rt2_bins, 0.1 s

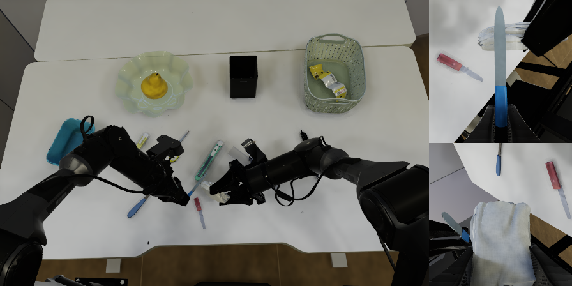R 228 33 114, -27 88 -39, -30 -46 -83, 37. L 209 115 139, -22 -53 -82, -50 -67 56, 7. Camera 8 1 887, 41 6 -91, 4 -100 -5

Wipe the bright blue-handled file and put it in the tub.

0 125 130 128 128 128 130 255 128 128 128 128 128 128 255
